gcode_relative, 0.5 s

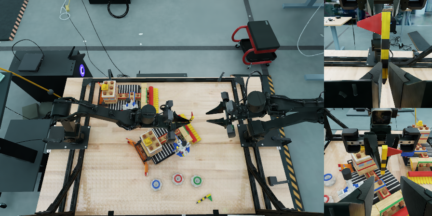R -1 -180 295, 0 92 -38, 100 -1 0, 29. L -1 -94 245, 2 -99 -15, -100 -2 0, 7. Camera -304 19 1016, 43 -1 -90, -1 -100 0

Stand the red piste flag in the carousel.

T1 G91 G1 X3.1 Y19.9 Z-7.3 A0.6 B-0.2 C0.6 S28.1
T2 G91 G1 X-0.4 Y-1.1 Z-0.9 A0.9 B-0.3 C-0.4 S0.0
